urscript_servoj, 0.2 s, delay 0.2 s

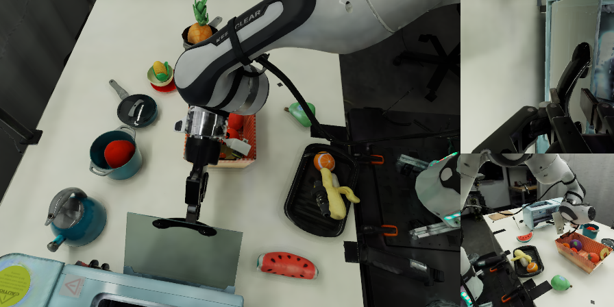R joints -14 35 9 -105 66 115 -45, 633 145 126, 7 88 -48, 4 47 88, 30. Camera 551 312 748, 2 -46 -89, -100 -8 2
servoj([-0.2395, 0.6169, 0.1640, -1.8406, 1.1544, 2.0081, -0.7926])
rq_move(170)

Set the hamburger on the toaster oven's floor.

servoj([-0.2829, 0.5904, 0.1511, -1.8021, 1.1236, 1.9219, -0.7486])
rq_move(168)
